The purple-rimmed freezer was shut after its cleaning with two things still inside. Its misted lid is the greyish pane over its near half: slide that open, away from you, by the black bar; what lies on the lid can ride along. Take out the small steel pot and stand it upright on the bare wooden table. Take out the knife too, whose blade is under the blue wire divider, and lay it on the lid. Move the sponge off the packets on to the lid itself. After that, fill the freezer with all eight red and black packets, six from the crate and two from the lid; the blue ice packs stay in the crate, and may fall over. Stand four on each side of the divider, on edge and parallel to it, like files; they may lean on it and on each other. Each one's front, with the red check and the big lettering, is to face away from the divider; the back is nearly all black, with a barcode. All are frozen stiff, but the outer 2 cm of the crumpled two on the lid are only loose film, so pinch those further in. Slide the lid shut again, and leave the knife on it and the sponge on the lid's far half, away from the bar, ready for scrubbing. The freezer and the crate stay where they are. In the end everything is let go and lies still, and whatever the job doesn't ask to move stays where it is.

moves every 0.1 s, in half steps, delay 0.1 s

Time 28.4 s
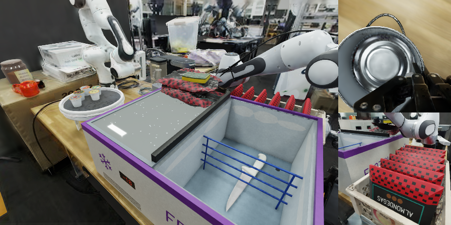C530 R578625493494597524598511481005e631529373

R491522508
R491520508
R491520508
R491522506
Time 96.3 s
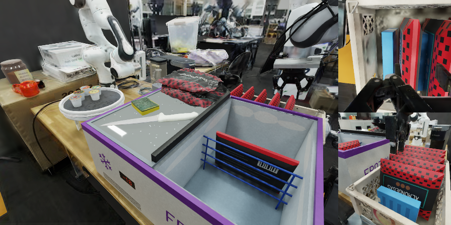C530 R636577417513599490423516562054e658455322

R501498496
R499498496
R499498496
R499498496
R499498496
R499498496
R499498496
R499498496
R499498496
R501500496
R501500496
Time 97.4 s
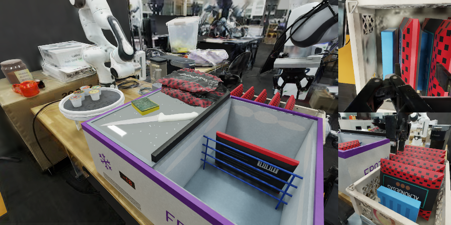C530 R636577417512599490423516562054e658455322

R501502496
R501502496
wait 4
R515520514
R532542529500498498500
R541566537
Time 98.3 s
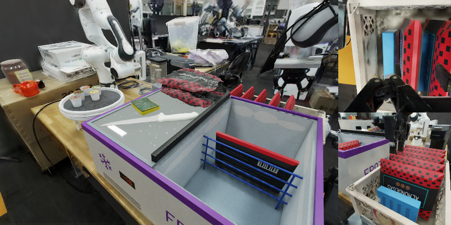C530 R637578417512599489423516562054e657455323

R547580544
R543580543
R534568538
R525558534
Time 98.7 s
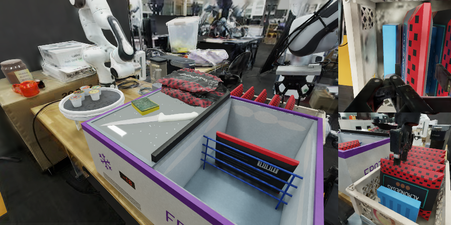C530 R643587420511599488423516562054e653458328

R518546531
R516540530
R513534528
R511530526
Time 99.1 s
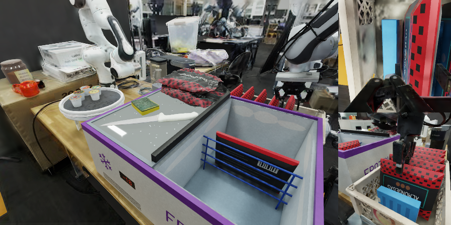C530 R645593421512599488423517562054e650460331

R509524525
R506524523
R504524522
R504526522
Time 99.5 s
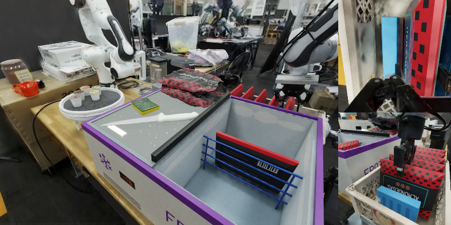C530 R646595421512599488423517562054e648461332

R504524520
R506520519
R506516519
R504512520
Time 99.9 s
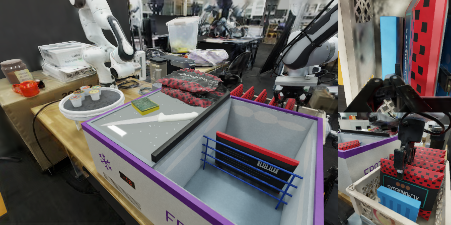C530 R646597421512599488423517562054e647461333

R504512520
R504510520504498499460
R503510518504498499460
R503506514502498500460
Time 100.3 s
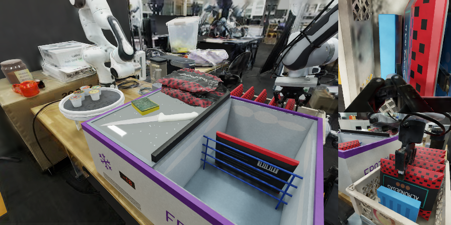C530 R646598423512599489423516562040e647462334

R501504508500500500460
R501502506500500500464
R501502506500500500464
R501502506500500500464
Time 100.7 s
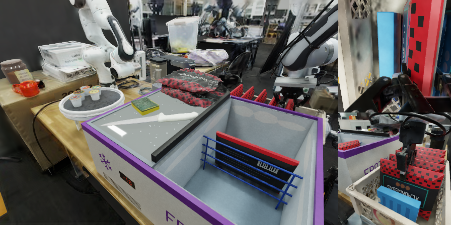C530 R646597423512599490423516562036e647461334

R501502506
R501502506
R501502506
R501502506
R501502506
R501502506
R501502506
R501502506
R501502506
R501502506
R501502506
R501502506
R498472509
R494440511
R487392517
R481346520
R483356517
R480336514504500501490
R481324508504496501490
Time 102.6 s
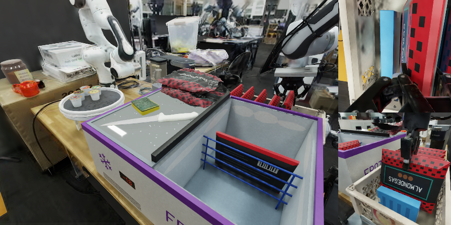C530 R645584426513598488422517560036e651459330

R484356503
R486346492504486501490
R493336483504474499490
R494328467502460498490
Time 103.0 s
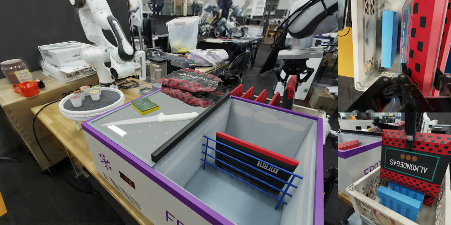C530 R642567427513599490418516554036e658456324

R498362468502468500490
R495362460502464502490
R482372448500458500490
R468368437500450498490
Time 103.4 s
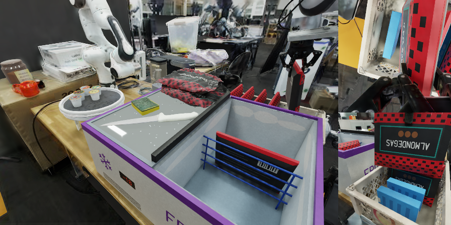C530 R639550423514599493409516537036e666453317

R443370423502446498490
R429376416504444499490
R432392417504448499490
R441408424504452499490
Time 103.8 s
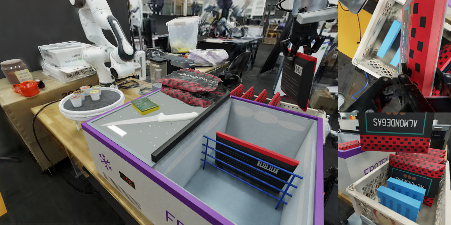C530 R627536413515599497402516511036e673452311

R455424431504458497490
R459438434504460497490e540502464
R459446432504460497490e537502467
R459450434504462497490
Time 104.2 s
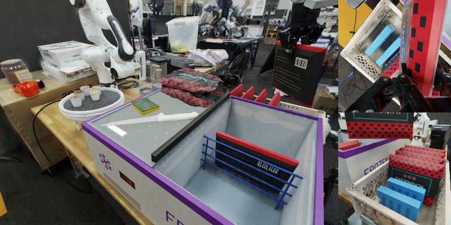C530 R616529403515599500402515489036e676452306

R457454433504462497490
R457458431504462499490
R457462431504462499490
R454466427504462499490
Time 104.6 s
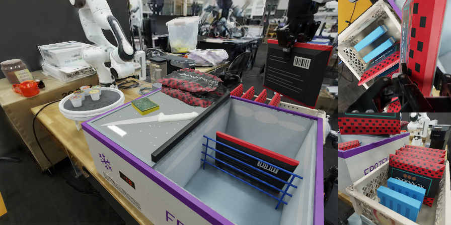C530 R606527394516599503406516471036e677452304

R454470427504462499490
R452474428504462499490
R452476428504462501490
R450476430504462501490
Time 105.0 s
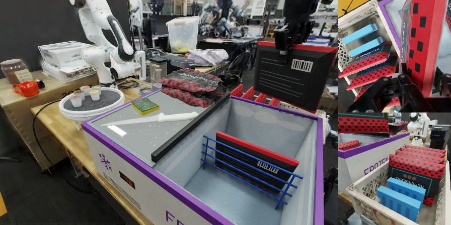C530 R596528383516599506414517453036e678452303

R448478430505462503490
R445478433505462505490
R441480434503462506490
R439482434503462506490
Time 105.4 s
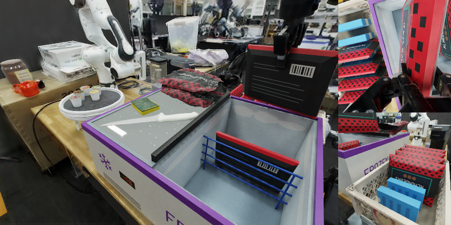C530 R587529372516598509425518437036e678452303

R459480455503474506490
R465500464503478506490
R468522469503480506490
R468534471503480506490
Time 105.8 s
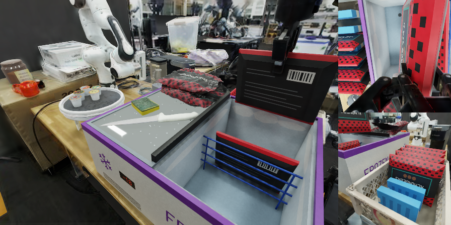C530 R580531365513599511434517427036e677452303

R476552478503484506490
R485560486503490504490
R493558493503494504490
R498560498503496504490
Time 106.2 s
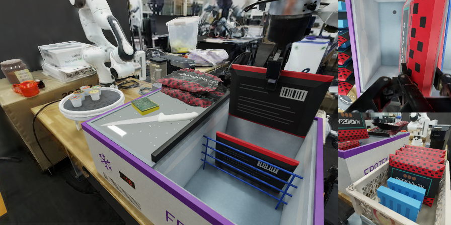C530 R577543361513599511439517423036e675452304

R498562502503498506490
R499556506505500505490
R502560510505502505490
R502562512505502505490
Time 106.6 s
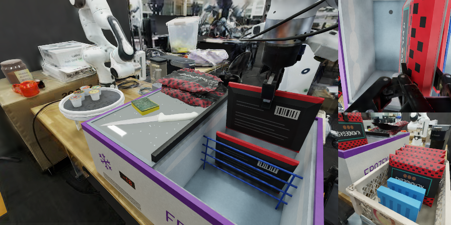C530 R576556360513599511440516422036e671452305

R502558512505502505490
R502560512507504505490
R500564512507504505490
R498558513507504505490
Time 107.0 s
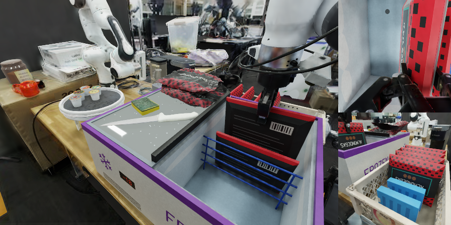C530 R577570360512599510440515421036e666452306

R498560513507504503490
R498558513507504503490
R498550513509504502490
R498534513509504502490
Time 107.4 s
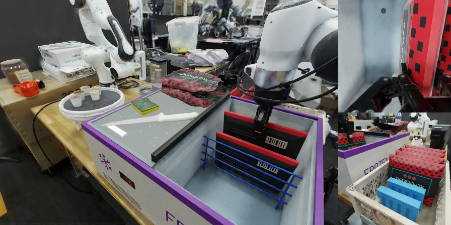C530 R577582360512599510440515421036e659452308

R496522513507504505490
R496514513507504505490
R496508513507504505490
R498504513507504505490
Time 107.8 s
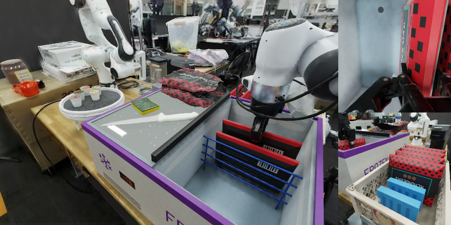C530 R577589360512599510440515421036e654453310

R498500511507504505490
R498492511507504505490
R498490511507504505490
R498492509507504505490
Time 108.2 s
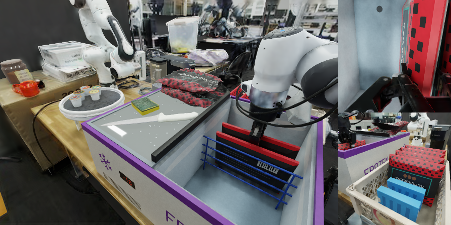C530 R577592360512599510440515421036e651454310

R498496509507504505490
R498498509507504503490
R498496509507502503490
R497496507507502503490
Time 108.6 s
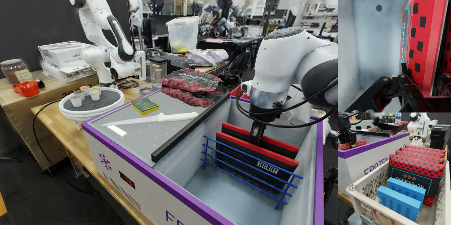C530 R577592360511599510440515422036e651454310

R497496507507502503490
R497496507507502503490
R497496507507502503490
R499494504
R498492502
R500490500
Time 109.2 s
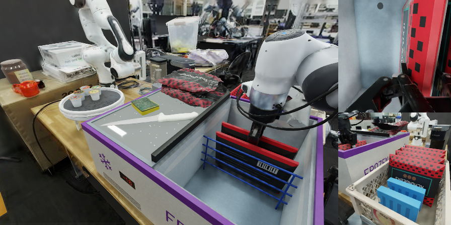C530 R577593362511599513439517422036e651454311

R498490498
R500490498
R500498498
R500508498
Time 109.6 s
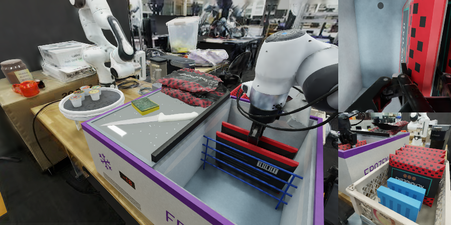C530 R577593362511599513439517423036e651454311

R500508498500500500514
R500508498500500500513
R500508498500500500513
R499510494498500500506
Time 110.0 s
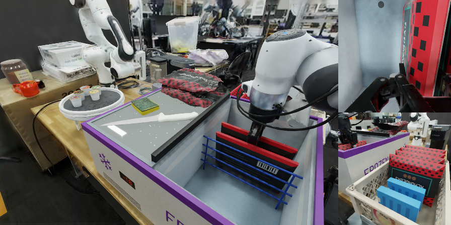C530 R576593363510599514439517423050e651454311

R502514489
R504514491
R504514491
R504514491
R504514491
R504514491
R504514491
R502490487
R499466484
R499432482
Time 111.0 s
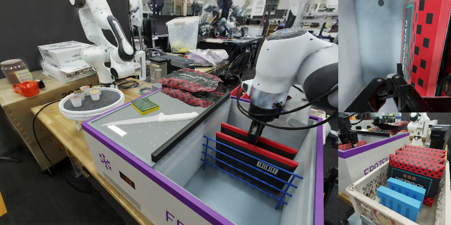C530 R576592362510599514439517423049e653453310

R498402480
R510372498498508498500
R519354515498516498500
R538386538498532498500
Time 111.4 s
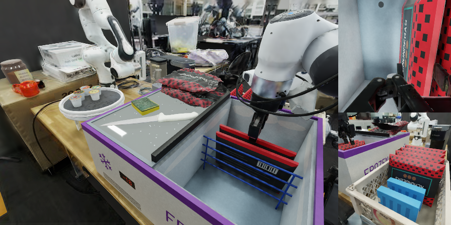C530 R575579361510599514437517424049e660452308

R553422557498544498500
R564460571498550498500
R567480577495554497500
R565486577495556497500
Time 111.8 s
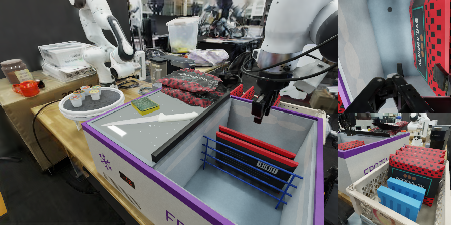C530 R582570369512599511422516440049e667452307

R561486576495556497500
R559486578497556496500
R557488579497556496500
R557488579497556496500
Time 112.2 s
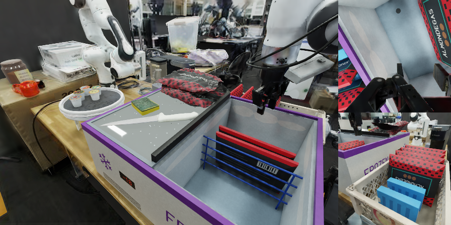C530 R590569380513599508408515463049e667452309

R557488579495556497500
R558490581495556495500
R558490581495558495500
R556492581495558495500
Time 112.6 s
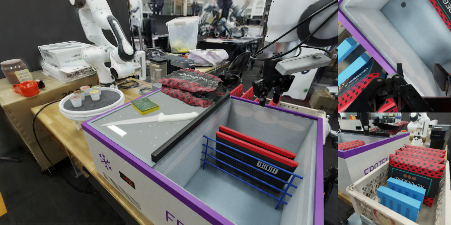C530 R598568391514599504402515490049e665452311

R556494581495556497500
R558494581495556497500
R558496581495556497500
R558496581493556495504
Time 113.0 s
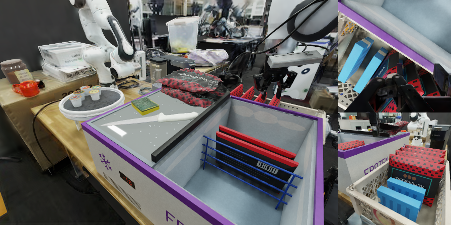C530 R606568402514599500403514518049e662453314

R557498579493556495500
R558500581495556495505
R558500581495556497500
R555510575495550497500
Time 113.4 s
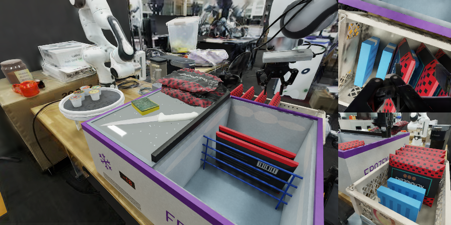C530 R614568413513599495411514544054e657454319

R549516568493540497500
R543520557493532497500
R535520548493524497500
R525512534495518497500
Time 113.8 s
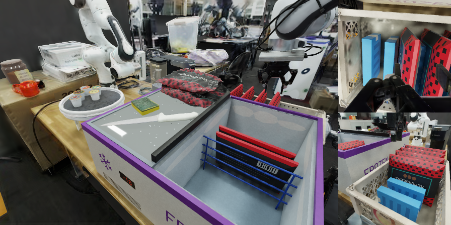C530 R620572421512599492420514559054e653456324

R519510527495512497500
R516510521496508499500
R516510519496504499500
R516512521
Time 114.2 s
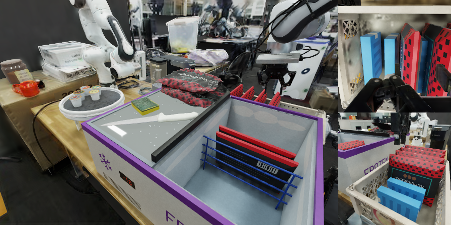C530 R621574423513599491423515562054e650458327

R516512521
R517512523
R517512523
R514508522
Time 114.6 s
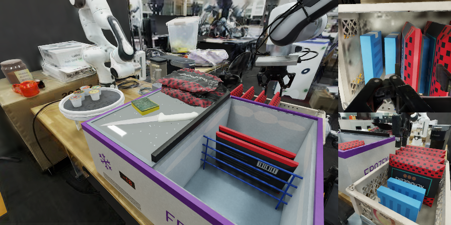C530 R623577424514599490424517563054e648459328

R512504518
R509498517
R509496515
R509496515
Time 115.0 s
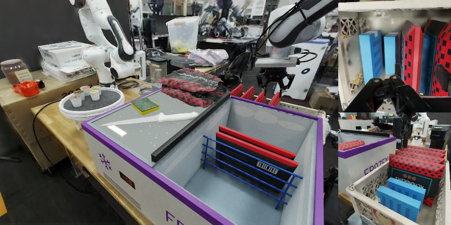C530 R623578425514599490424517563054e647459329

R509496515
R510496512
R507498507
R504498501
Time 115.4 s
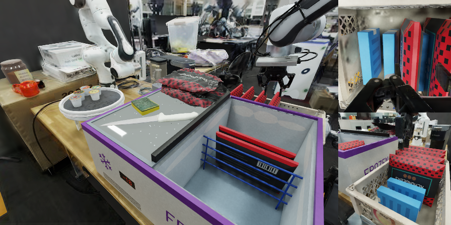C530 R624577427512599491423516562054e647460329

hold
R499498494
R499498494
R499498496
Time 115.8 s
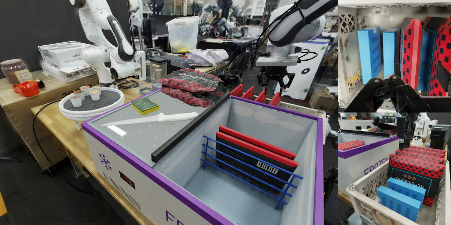C530 R624577427513599490423516562054e647460330

hold
hold
hold
R514522512500502500500
R529542527500504500500
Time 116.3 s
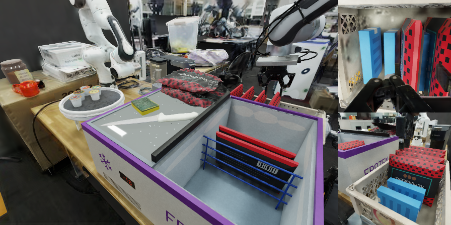C530 R624577427513599489423517562054e647460331

R541564535
R544574541
R538574540
R527560534
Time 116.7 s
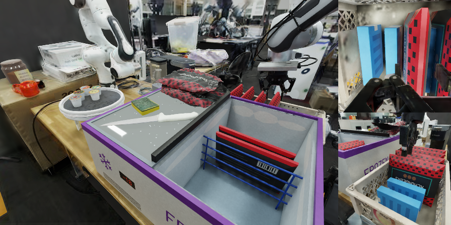C530 R630586430512598487425518563054e644463335

R517550527
R512540522
R510532521
R507528517
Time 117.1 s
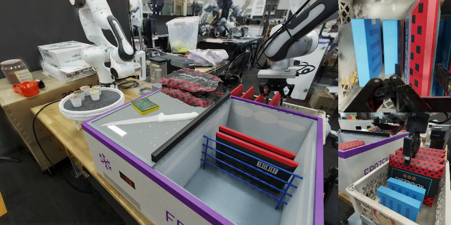C530 R633593432513598487425518563054e641466338

R505524517507500503500
R503524514505500503500
R502524512
R501524508
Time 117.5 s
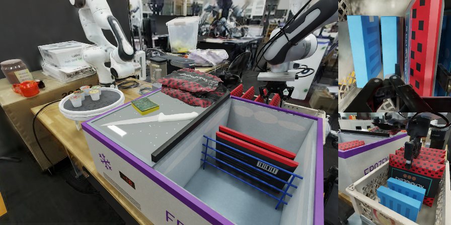C530 R634596433513598487425518563054e640467340

R501520508
R500514508
R500510508
R498510509
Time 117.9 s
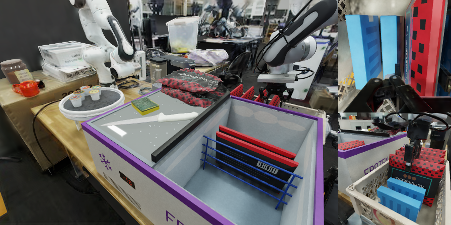C530 R634597433513598487425518563054e639468341

R498510509
R498510509506498501460
R498510509506500501460
R499508504504500501460
R502506500502500500460
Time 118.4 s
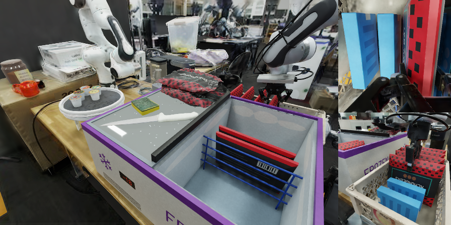C530 R634598434513599489424517563036e639468341

R504504497502500500464
R504504497502500500464
R504504497502500500464
R504504497
R504504497
R504504497
R504504497
R504504497
R504504497
R504504497
R504504497
R504504497
R504504497
R504504497
R504504497
R498472500
R495440505
R490392510
R484344513
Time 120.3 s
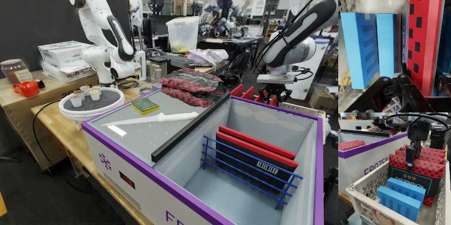C530 R634597434513599489424517563036e640467340

R484350513
R482326512502500502490
R483316507504496499490
R489348504
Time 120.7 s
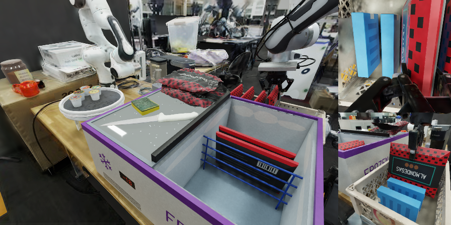C530 R631580436512599488423516561036e644464336

R491344485504484497490
R496340470502470498490
R503334449499458496490
R506364456500466498490
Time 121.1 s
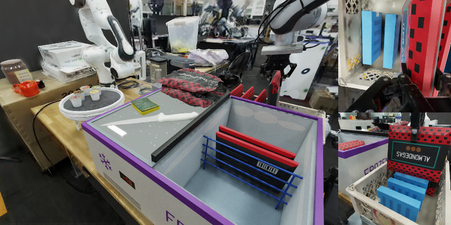C530 R628563434514599491416516551036e650459330

R509366448500462500490
R503370438500456500490
R496366425500448498490
R480366412502444498490
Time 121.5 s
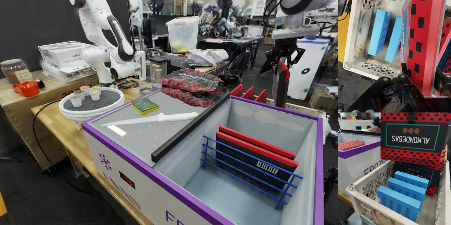C530 R627549429515599494407516532036e657455322

R470368404502444498490
R464376397502442500490
R463384397502442500490
R464402403502446500490
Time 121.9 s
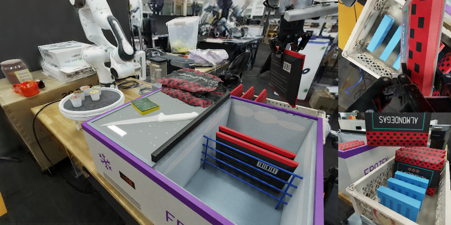C530 R618534416516599498401516504036e665453314

R467418409502450498490
R478434425504458497490
R477448429504460497490
R473454430504458497490
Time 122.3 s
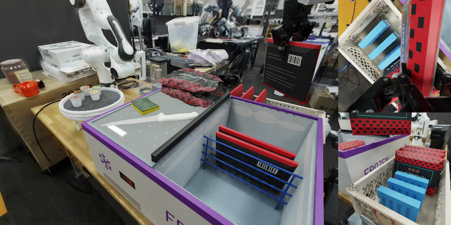C530 R610527404515599502403515481036e672452308

R476458437504462497490
R471464434504462497490
R467468433504460497490
R470472436506462497490e532502474
